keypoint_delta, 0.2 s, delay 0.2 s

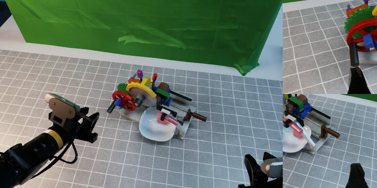R 246 425 130, -3 53 85, 99 -8 8, 30. L -149 511 289, 41 49 77, 88 0 -47, 32. Camera 661, 0 82 58, 100 0 0

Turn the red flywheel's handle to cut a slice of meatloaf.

R500500500495501499504500500 L500501498502506495494505499
